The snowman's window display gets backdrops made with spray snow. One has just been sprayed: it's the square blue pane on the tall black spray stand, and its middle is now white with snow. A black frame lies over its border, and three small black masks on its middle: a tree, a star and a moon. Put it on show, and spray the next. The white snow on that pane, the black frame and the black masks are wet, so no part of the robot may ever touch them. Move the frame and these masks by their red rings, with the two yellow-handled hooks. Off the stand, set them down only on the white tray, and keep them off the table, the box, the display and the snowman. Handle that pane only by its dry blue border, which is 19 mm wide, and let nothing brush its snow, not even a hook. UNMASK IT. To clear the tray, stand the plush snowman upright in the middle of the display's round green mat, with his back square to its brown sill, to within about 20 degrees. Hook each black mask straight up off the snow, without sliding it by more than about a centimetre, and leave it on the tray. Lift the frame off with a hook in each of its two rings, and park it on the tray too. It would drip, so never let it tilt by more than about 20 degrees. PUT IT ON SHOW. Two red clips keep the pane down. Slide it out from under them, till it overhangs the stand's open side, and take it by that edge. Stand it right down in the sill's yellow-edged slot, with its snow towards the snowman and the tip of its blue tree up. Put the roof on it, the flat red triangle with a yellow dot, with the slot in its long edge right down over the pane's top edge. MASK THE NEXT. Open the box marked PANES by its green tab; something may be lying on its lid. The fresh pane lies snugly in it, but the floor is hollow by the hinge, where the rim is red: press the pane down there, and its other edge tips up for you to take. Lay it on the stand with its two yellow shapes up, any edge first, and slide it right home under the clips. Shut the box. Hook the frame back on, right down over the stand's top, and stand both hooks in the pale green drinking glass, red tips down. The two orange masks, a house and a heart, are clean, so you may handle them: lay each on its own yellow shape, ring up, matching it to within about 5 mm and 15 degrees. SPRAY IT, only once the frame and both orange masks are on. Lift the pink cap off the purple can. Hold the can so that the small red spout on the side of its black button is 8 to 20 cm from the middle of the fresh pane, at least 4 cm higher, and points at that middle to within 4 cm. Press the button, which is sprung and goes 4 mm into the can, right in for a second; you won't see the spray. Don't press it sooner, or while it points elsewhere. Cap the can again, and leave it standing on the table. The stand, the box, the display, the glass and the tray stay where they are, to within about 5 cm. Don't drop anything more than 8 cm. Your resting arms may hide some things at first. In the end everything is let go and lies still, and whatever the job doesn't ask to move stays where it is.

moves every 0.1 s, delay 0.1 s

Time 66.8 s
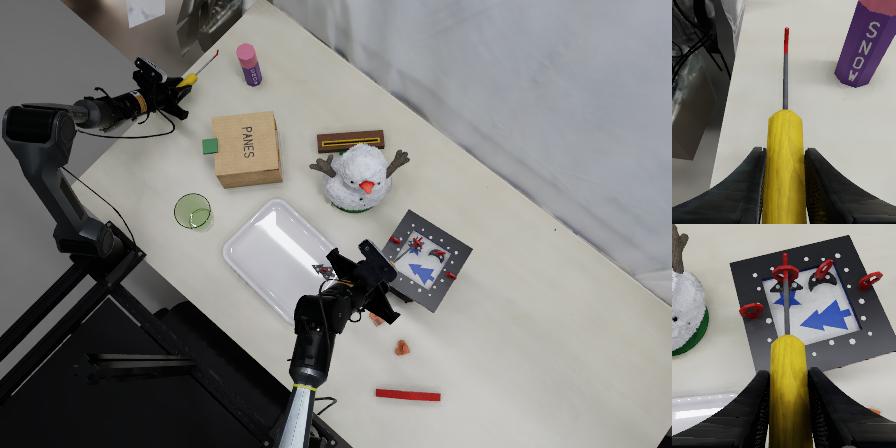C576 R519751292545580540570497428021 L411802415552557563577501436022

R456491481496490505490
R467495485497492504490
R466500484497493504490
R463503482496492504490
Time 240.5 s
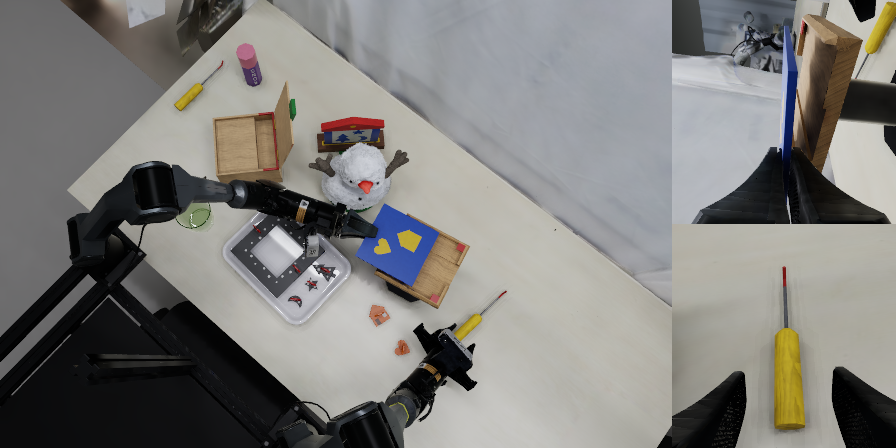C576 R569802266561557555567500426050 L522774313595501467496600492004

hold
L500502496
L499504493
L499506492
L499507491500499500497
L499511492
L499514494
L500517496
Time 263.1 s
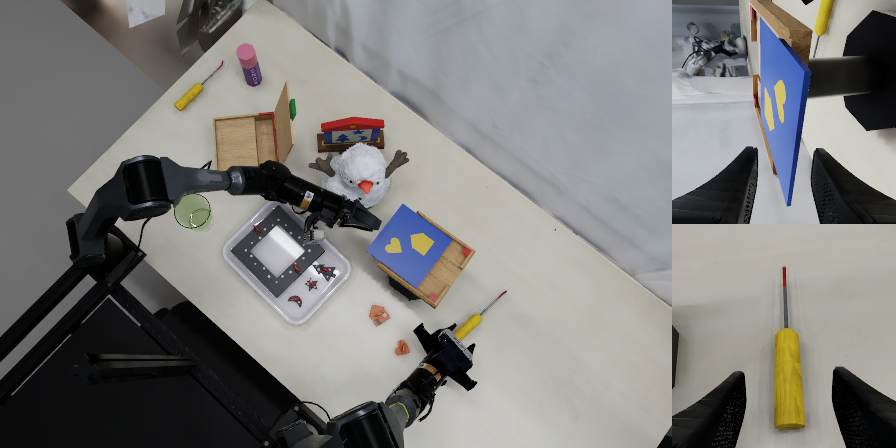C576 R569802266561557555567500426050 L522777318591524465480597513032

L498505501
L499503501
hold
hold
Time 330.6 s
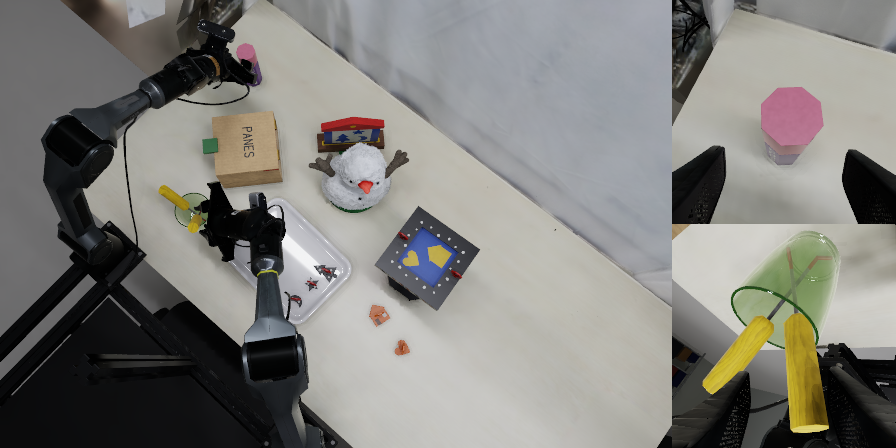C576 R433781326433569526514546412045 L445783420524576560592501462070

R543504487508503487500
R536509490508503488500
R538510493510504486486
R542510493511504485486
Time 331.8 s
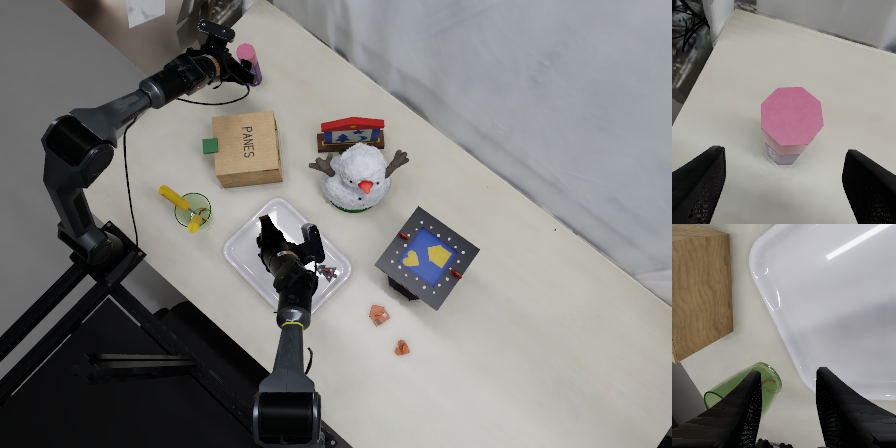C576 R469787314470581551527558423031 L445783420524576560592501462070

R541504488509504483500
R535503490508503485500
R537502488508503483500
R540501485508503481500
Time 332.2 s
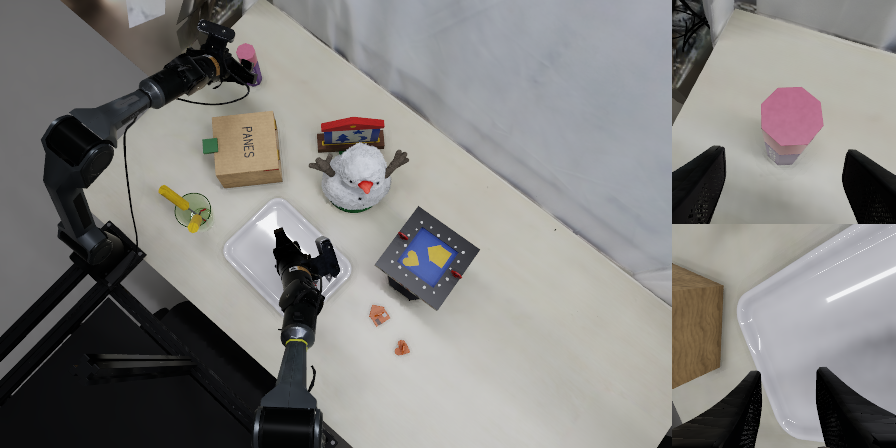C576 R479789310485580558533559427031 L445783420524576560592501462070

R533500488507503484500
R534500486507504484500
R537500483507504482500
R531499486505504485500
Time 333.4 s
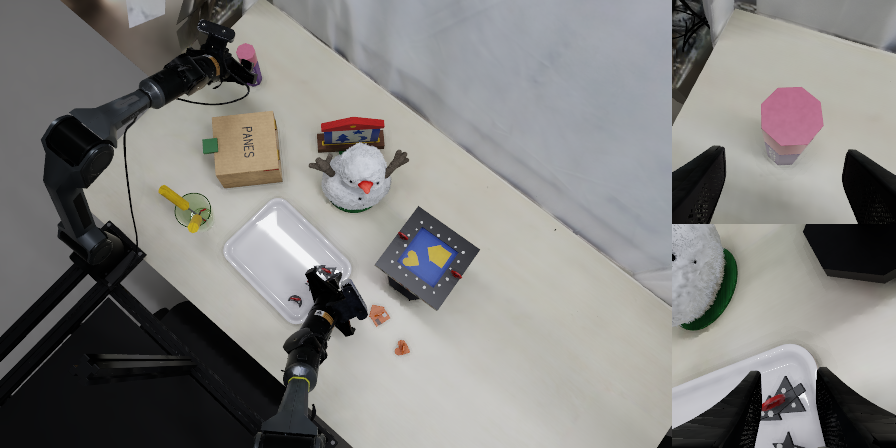C576 R505794294531570564552544427031 L445783420524576560592501462070

R524505481495506487500
R525509479492508487500
R524511479490508487500
R521510482491507488500
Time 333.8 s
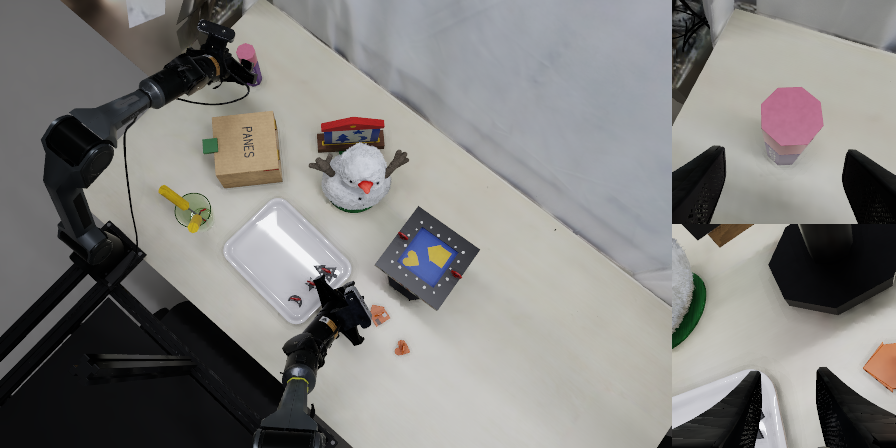C576 R513796289545568557552532421031 L445783420524576560592501462070

R520509482491507490500
R518509484490507491500
R517508485490507491500
R513506489492506493500
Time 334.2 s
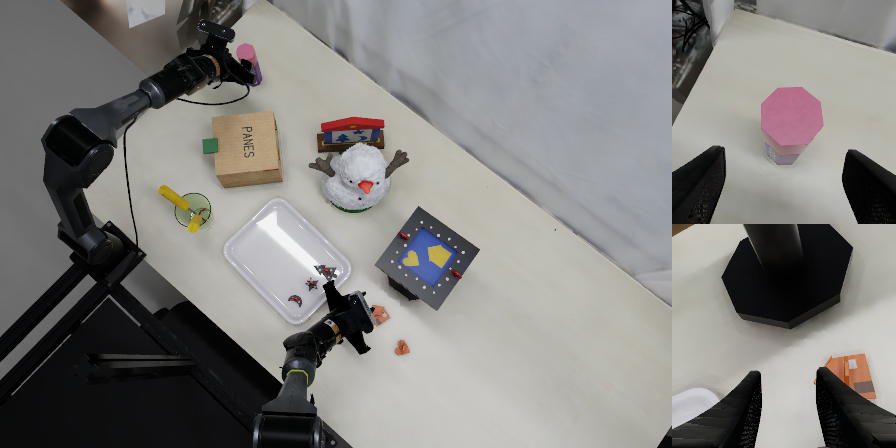C576 R518799283557569546547518414031 L445783420524576560592501462070

R511503493494505494500
R510502495495505494500
R509502495495504495500
R509502495495504495500
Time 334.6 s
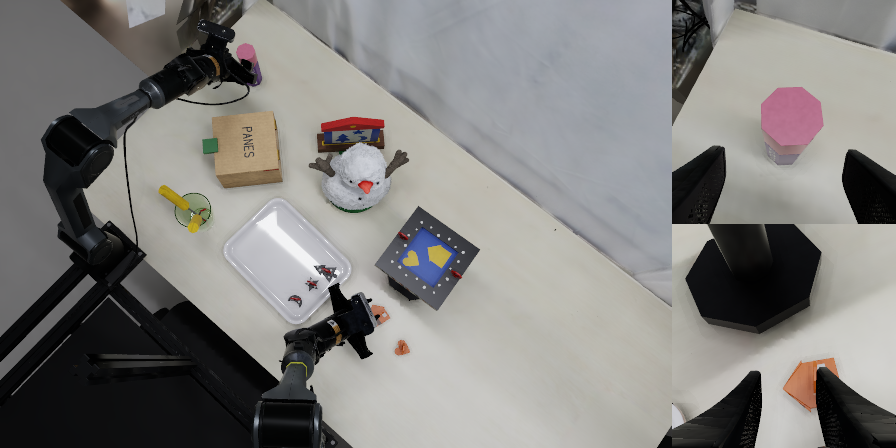C576 R522802281563568536542509410031 L445783420524576560592501462070

R509502495494504495500
R509502495494505495500
R507501497496503496500
R505499499498502497500
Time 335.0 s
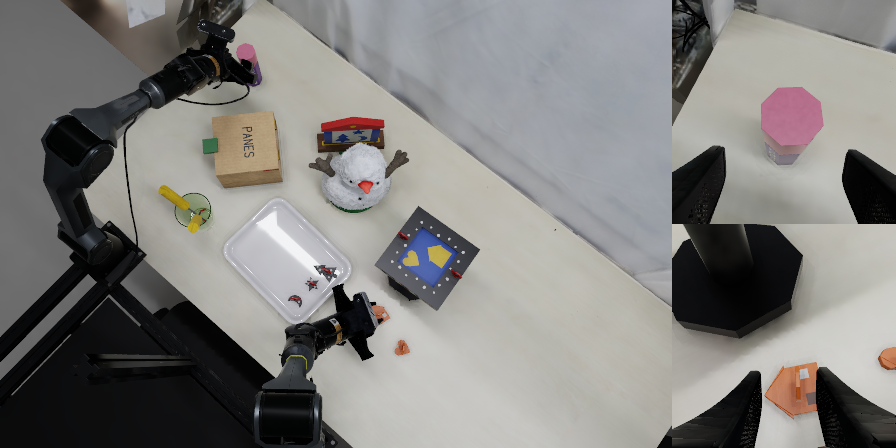C576 R524803279567568529539502408031 L445783420524576560592501462070

R503498500
R503498501
R502499501
R502498501
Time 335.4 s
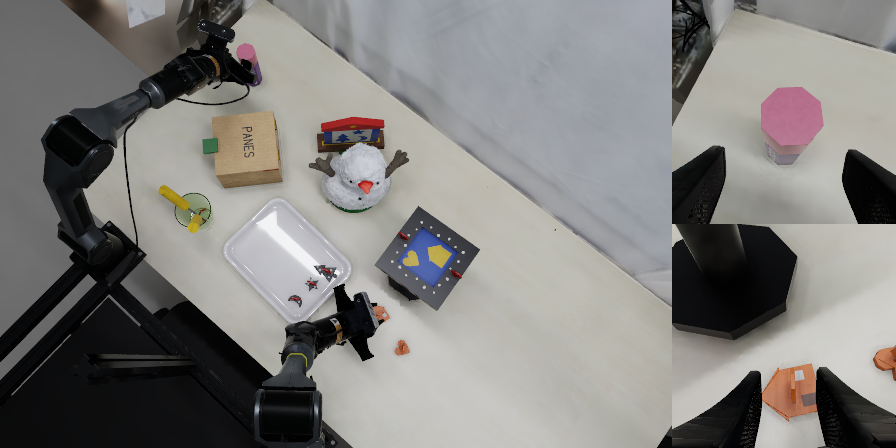C576 R524803279567568529538501408031 L445783420524576560592501462070

R502498501
hold
hold
hold
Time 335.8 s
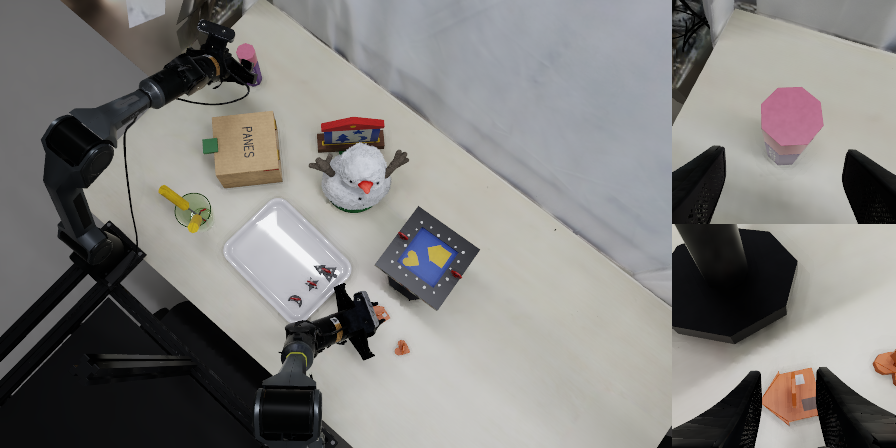C576 R524803279568567529538501408031 L445783420524576560592501462070

hold
R505507500
R508512500500501500500
R508512501
R507511501501502500500
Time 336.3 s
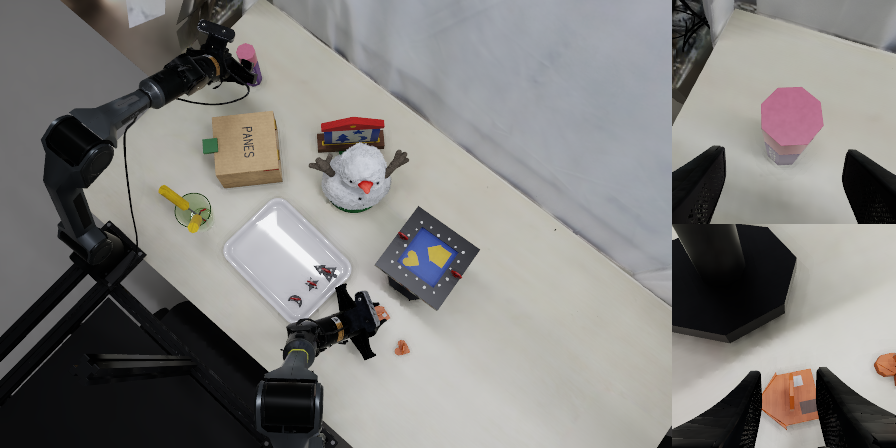C576 R525805279569567528538499408031 L445783420524576560592501462070

R506510501
R505509501
R504506501
R503506502
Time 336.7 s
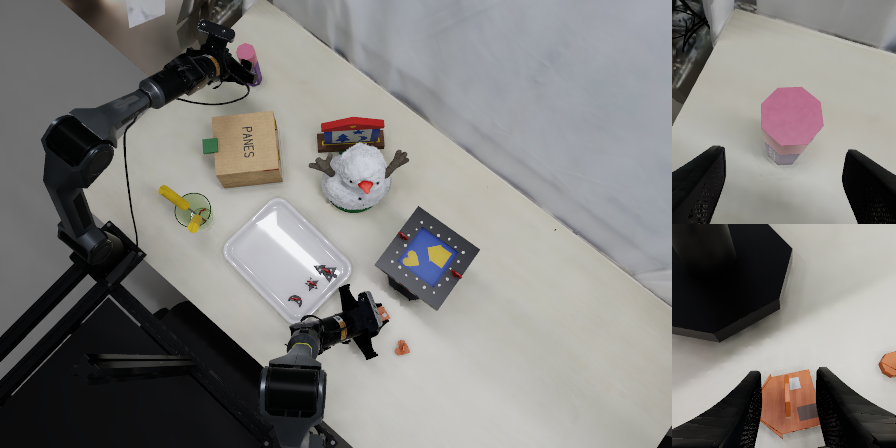C576 R527809279569567527537499407031 L445783420524576560592501462070

R502506501
R502507501
R502505501
R501502500501501500495
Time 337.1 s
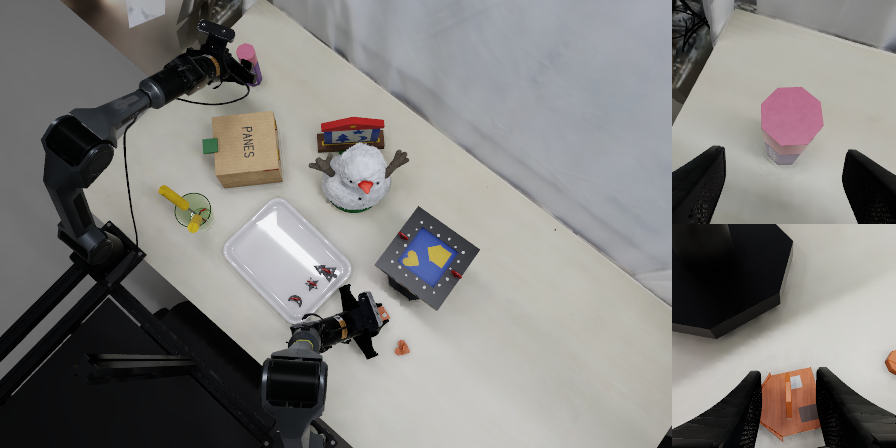C576 R527811279569567527537499407031 L445783420524576560592501462070

R501500500501501500495
R501500500501500500490
R501500500501500501490
R501500500501501501490
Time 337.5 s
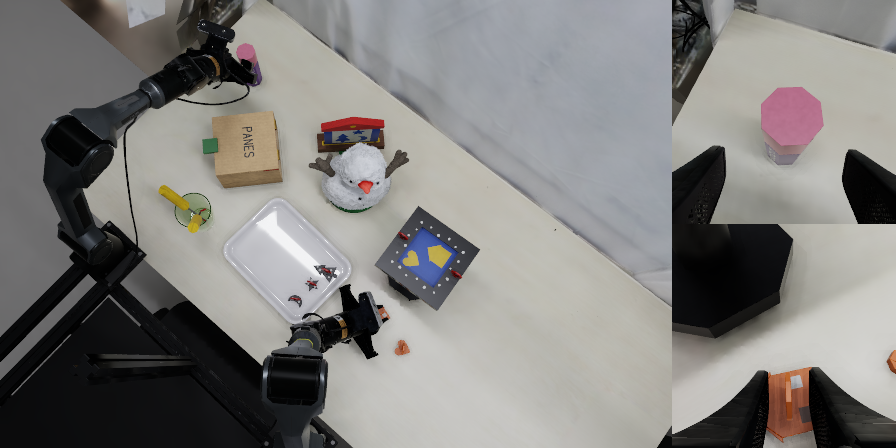C576 R527812279569567527537499407021 L445783420524576560592501462070

R501500499501500500491
R500500500500500500493
R500500500500500500495
R500500499500500500495
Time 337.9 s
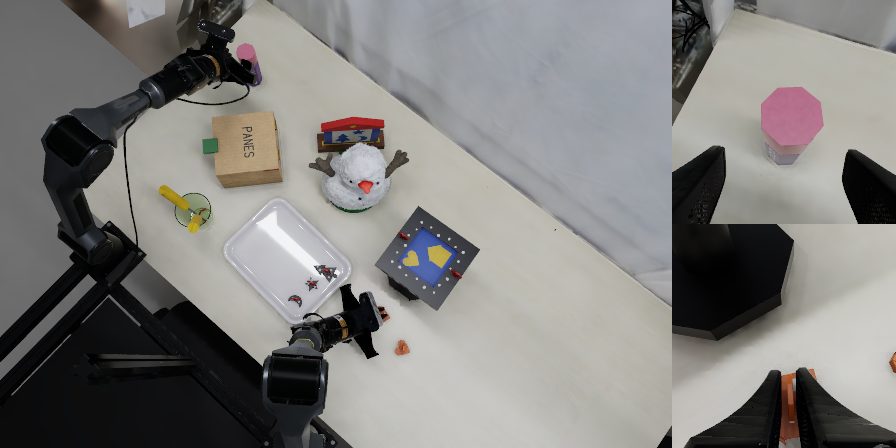C576 R527811280569567527537500407007 L445783420524576560592501462070

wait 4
R500500499500500500505
hold
hold
hold
R500487499
R501473499
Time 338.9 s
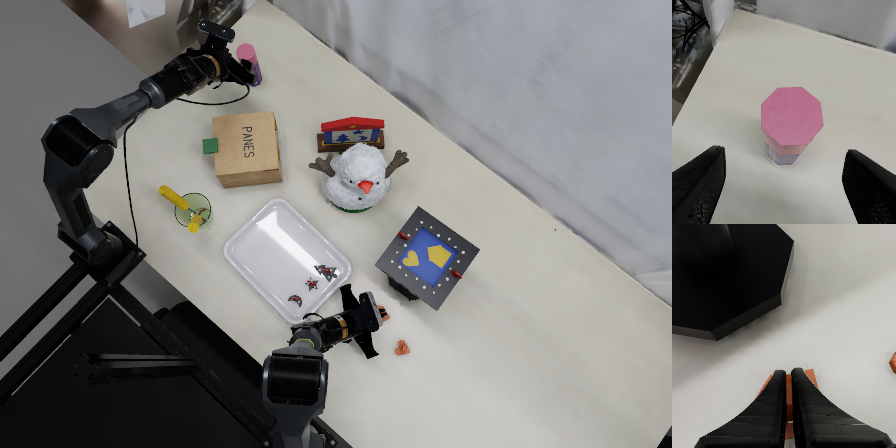C576 R527811280569567528537501407003 L445783420524576560592501462070

R504468500504495501500
R506470500508491503500
R505474502511485505500
R502475504512482506500
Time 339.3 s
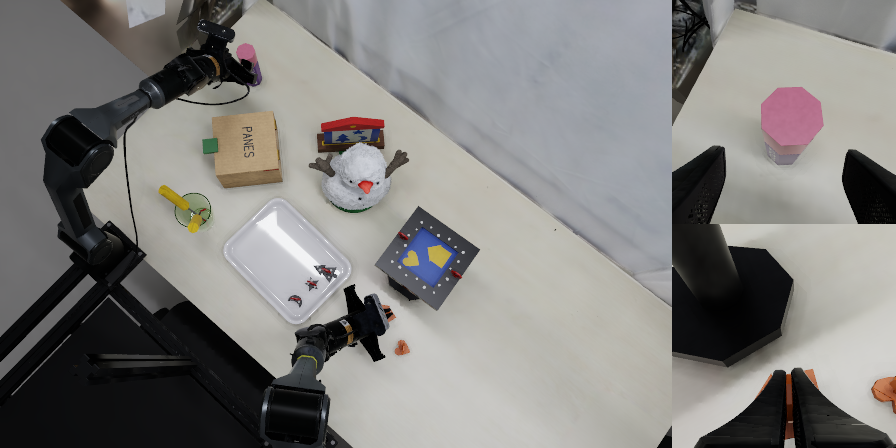C576 R531800279566565537543508410003 L445783420524576560592501462070

R499470504511480507500
R496463503510479508500
R494452502507482509500
R492444501504486510500
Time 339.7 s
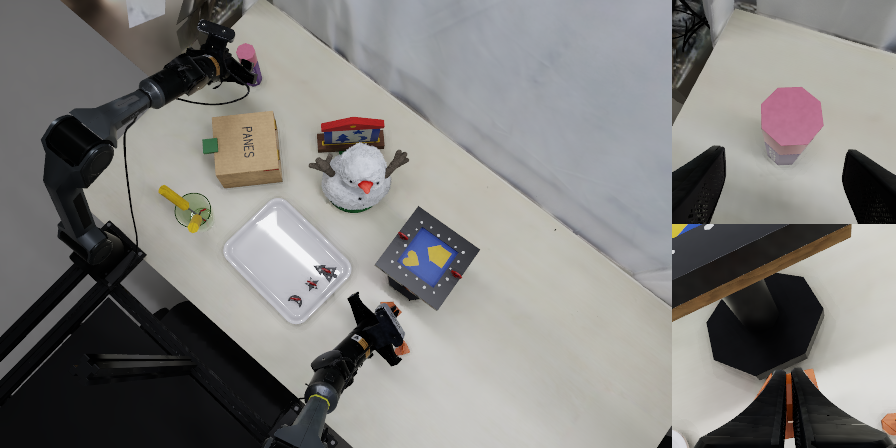C576 R531788278551564557558523422003 L445783420524576560592501462070

R490446509502487509500
R494455508498492505500
R497452508495495503500
R514453515490499498500
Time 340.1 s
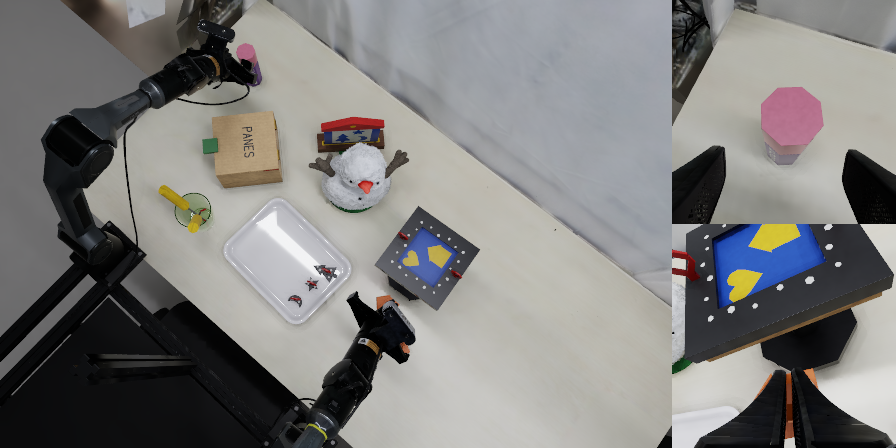C576 R529774280539567563564530429003 L445783420524576560592501462070

R527453525487499492500
R533468530489500489500
R532483530490500489500
R530491529492500489500
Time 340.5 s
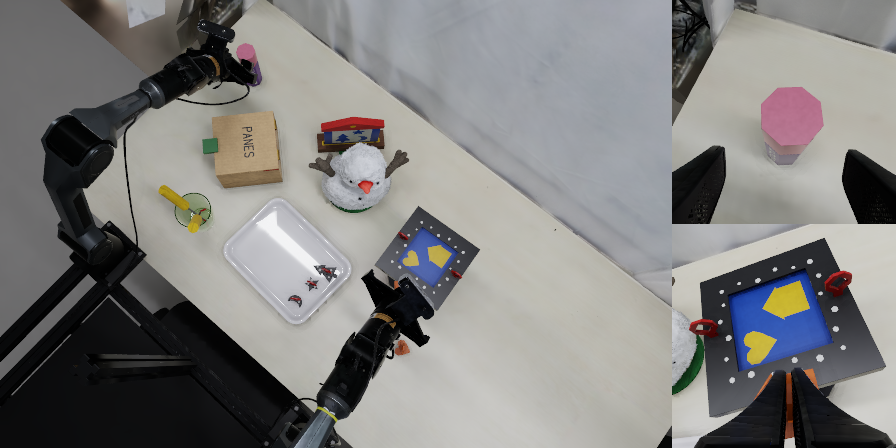C576 R538761288545570555565516426003 L445783420524576560592501462070

R528495530494500490500
R524497529496500491500
R520498525497500493500
R516497522499499494500
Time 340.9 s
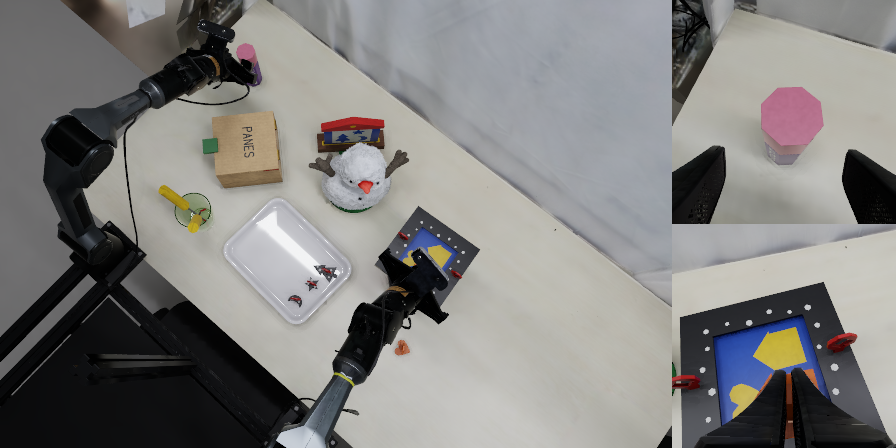C576 R547762297552570550566504425003 L445783420524576560592501462070

R510495516500499495500
R507498513501499497500
R506499512
R506500512
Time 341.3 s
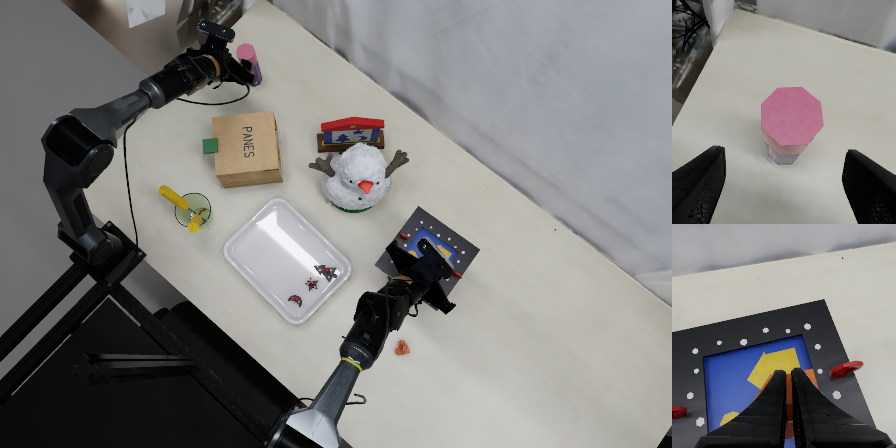C576 R551764301555569548567499425003 L445783420524576560592501462070

R507499511
R506498510
R507498509
R508498509
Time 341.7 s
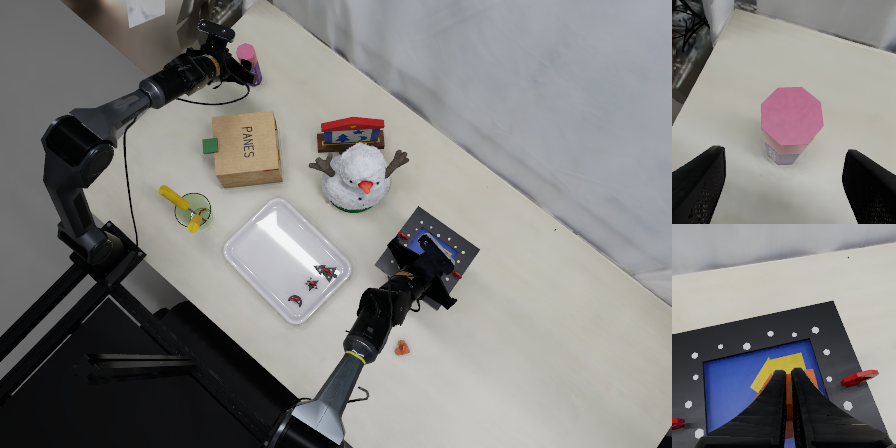C576 R552767303554569549567499426003 L445783420524576560592501462070

R507497508
R505495507
R503493505
R503493505
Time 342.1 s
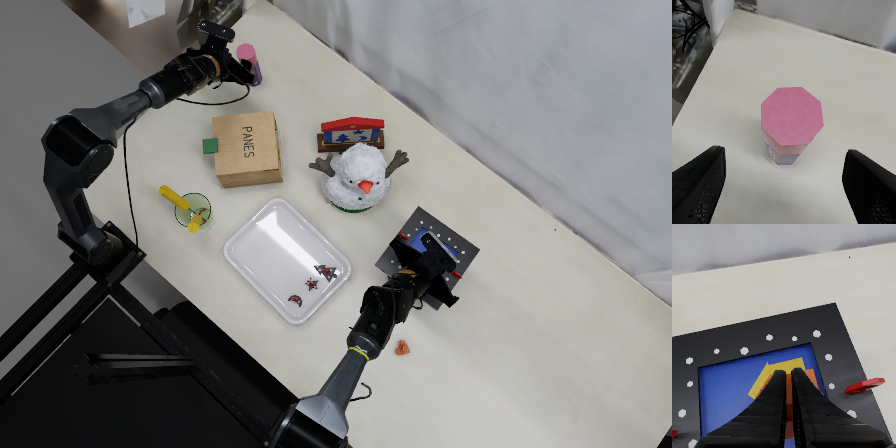C576 R553768304554569549567499426003 L445783420524576560592501462070

R503493505
R503492505
R502494503
R501497502
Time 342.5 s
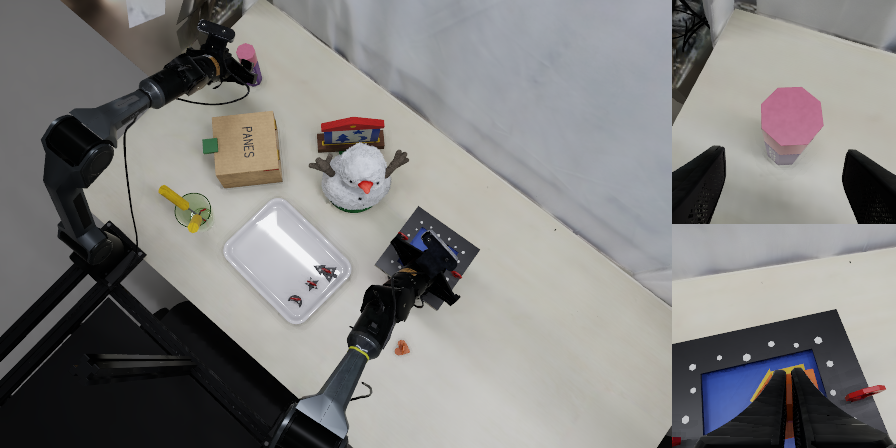C576 R553766305555568550567500426003 L445783420524576560592501462070

hold
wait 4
R501502502
R502505505500499499500
R503507507
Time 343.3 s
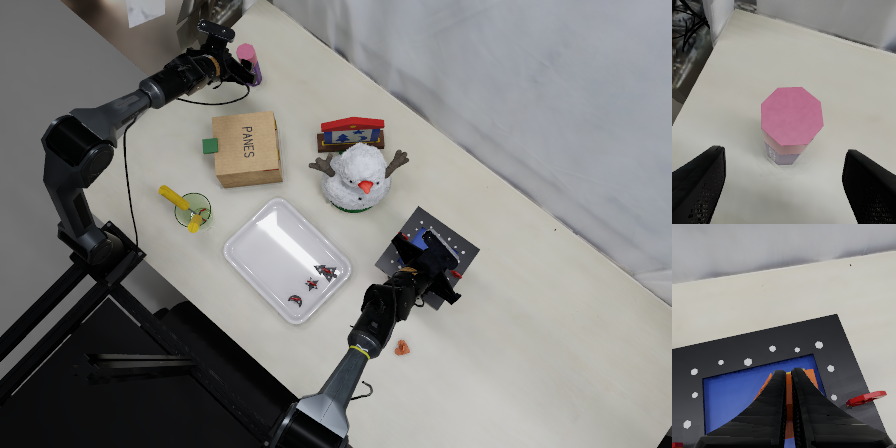C576 R554766305555567550567500426003 L445783420524576560592501462070

R504507507
R502507505
R501507503
R500507501
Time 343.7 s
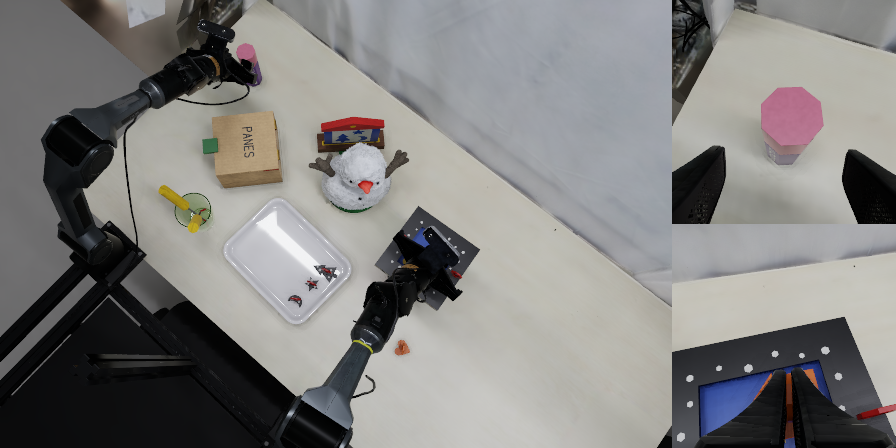C576 R555769307555567550568499427003 L445783420524576560592501462070

R499509500
R499511499
R498513498
R497511497
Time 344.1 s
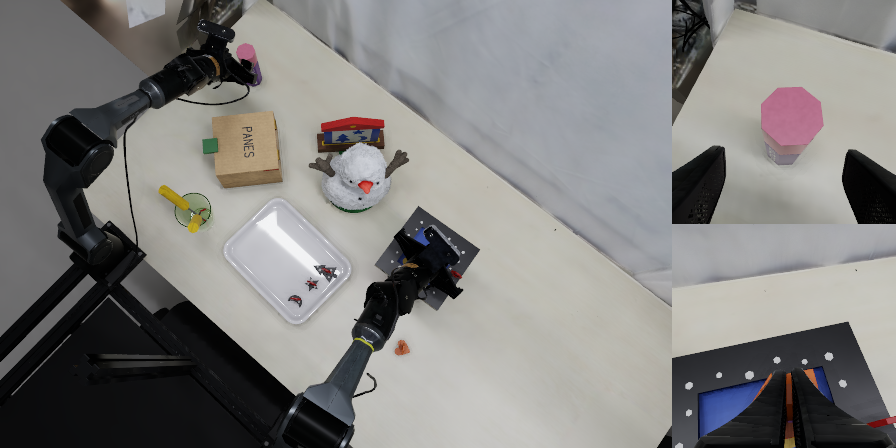C576 R556770308556565551568500427003 L445783420524576560592501462070

R497509496
R497507497
R497506497
R497506497
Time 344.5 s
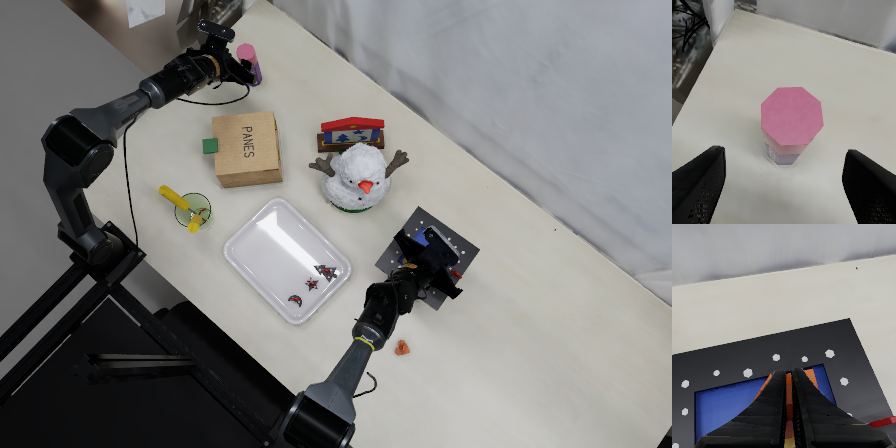C576 R556771308556565551568500427003 L445783420524576560592501462070

R497506497
R498505497
R498503498
hold
